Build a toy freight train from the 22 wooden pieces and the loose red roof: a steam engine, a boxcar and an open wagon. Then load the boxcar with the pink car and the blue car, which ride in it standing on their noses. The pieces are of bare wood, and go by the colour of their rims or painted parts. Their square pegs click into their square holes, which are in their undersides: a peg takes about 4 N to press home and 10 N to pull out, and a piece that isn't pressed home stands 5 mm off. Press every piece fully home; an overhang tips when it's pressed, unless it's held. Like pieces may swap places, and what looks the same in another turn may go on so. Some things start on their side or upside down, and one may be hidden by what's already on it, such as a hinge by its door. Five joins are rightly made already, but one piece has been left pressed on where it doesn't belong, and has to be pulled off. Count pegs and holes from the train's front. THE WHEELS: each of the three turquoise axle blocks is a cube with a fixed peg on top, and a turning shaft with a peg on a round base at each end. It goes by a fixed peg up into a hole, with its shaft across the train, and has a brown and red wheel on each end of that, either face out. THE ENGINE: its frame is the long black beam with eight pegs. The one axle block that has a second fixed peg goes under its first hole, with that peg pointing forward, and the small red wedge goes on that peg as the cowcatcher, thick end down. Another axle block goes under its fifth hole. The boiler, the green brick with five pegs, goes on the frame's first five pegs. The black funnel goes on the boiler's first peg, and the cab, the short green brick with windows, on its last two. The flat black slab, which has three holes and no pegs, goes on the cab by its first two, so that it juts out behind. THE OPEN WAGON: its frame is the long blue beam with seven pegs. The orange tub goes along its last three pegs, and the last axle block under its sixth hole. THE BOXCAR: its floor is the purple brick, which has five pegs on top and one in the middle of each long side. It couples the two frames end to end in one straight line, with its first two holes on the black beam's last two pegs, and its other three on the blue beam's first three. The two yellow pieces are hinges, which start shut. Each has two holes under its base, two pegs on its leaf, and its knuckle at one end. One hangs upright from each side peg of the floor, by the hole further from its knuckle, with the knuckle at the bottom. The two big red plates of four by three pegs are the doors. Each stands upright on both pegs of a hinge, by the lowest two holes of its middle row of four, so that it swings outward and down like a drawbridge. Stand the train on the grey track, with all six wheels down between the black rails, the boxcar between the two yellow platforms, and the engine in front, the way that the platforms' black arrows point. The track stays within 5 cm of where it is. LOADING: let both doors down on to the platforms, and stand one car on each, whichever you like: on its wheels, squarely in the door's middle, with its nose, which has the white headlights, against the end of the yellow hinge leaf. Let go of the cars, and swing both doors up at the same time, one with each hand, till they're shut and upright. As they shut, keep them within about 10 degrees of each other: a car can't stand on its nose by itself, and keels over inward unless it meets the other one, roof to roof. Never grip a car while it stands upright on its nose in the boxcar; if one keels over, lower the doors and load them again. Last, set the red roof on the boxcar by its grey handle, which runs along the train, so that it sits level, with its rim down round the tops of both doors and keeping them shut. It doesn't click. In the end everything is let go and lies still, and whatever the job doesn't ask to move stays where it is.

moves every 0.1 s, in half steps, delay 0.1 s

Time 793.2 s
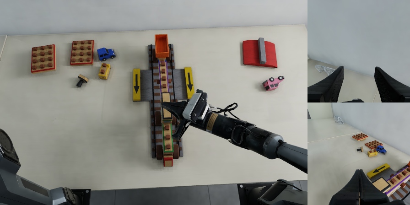C564 R505653324416527547548499588000 L351604375440523577579529553057

L486576527477496475500
L499584529475500474500
L507588530474502471500
L513584531478502473500
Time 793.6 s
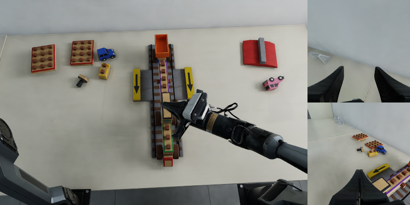C564 R505653324416527547548499588000 L349615379443540572582524552057

L525588535476506472500
L534588538475508474500
L541586539475510474500
L549586536476514476500
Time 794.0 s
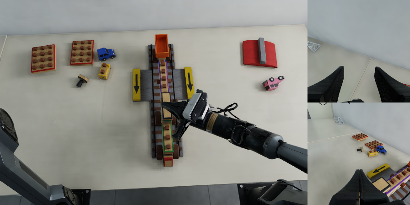C564 R505653324416527547548499588000 L352626384450553569586518548057

L556586536476514476500
L559586535476516476500
L547564527482512482500
L551562524481514484500
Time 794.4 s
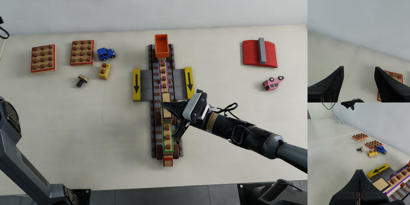C564 R505653324416527547548499588000 L359639389462566565590512541057

L557564525481514484500
L567572528479516480500
L556558522483514485500
L560560520482514486500
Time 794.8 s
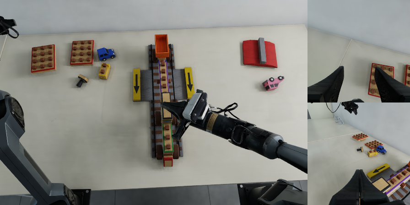C564 R505653324416527547548499588000 L366647393471574561593508535057

L564560520482516486500
L574566522481518485500
L562556516484516487500
L562558514484514487500
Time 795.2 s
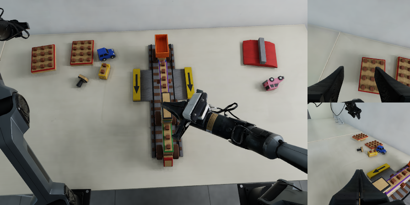C564 R505653324416527547548499588000 L375655396480580557596504528057

L565560513482516486500
L573566515482516486500
L562556510483514489500
L545556510488512492500
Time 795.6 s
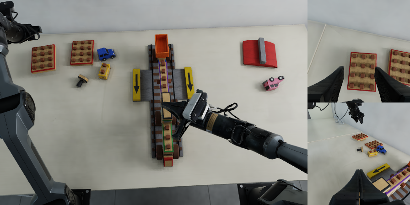C564 R505653324416527547548499588000 L382664398487584552597501523057

L528556510493508496500
L519556512495506497500
L516554513496506498500
L517548511496506498500
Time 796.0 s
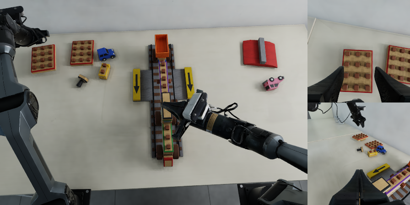C564 R505653324416527547548499588000 L384670399488585551598501522057

L516540508496506498500
L516534508
L516530508
L514532507
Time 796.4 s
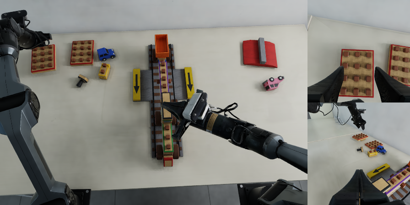C564 R505653324416527547548499588000 L383674400488585551598501521057

L515532506
L515532506
L515526506
L516520504
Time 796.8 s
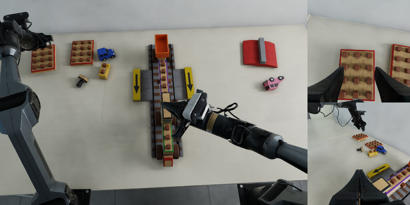C564 R505653324416527547548499588000 L383677401489586550598501521057

L517516502
L516512504
L517512502
L517512502
L517512502
L517512502
L517512502
L517512502
L517512502
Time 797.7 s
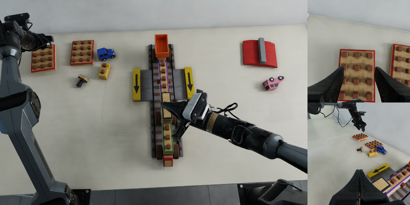C564 R505653324416527547548499588000 L384677401489586550598501521057

L512510502
L508508502
L504506500
L503504499
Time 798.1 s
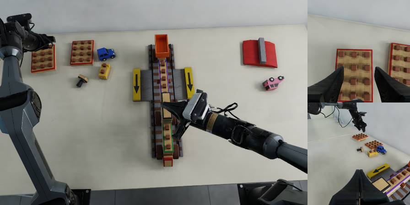C564 R505653324416527547548499588000 L385678401490586550598500519057

L504504500
L504504500
L503504499
L503504499
L504502500
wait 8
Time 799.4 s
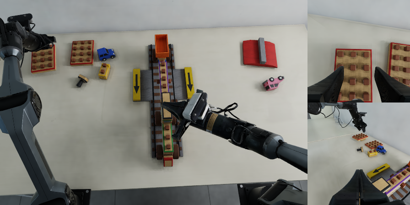C564 R505653324416527547548499588000 L385678401490586550598500519057

L501520503
L501534507
L500542509
L499532506
L499526506
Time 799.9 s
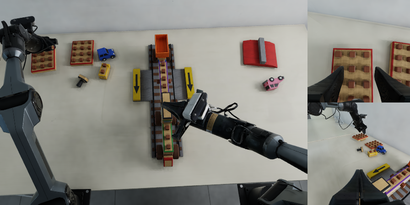C564 R505653324416527547548499588000 L386684402491586549598500519057

L499520506
L498518508
L499520506
L499520506
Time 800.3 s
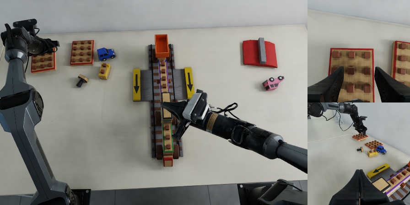C564 R505653324416527547548499588000 L386687403490586549598500519057

L499518506
L499518506
L498512504
L498508504
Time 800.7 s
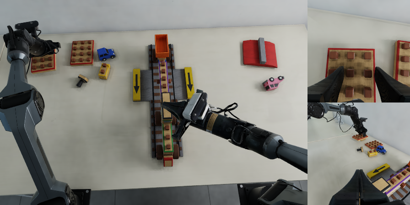C564 R505653324416527547548499588000 L386689403490586550598500519057

L499504502
hold
hold
hold
L499500502501500498460
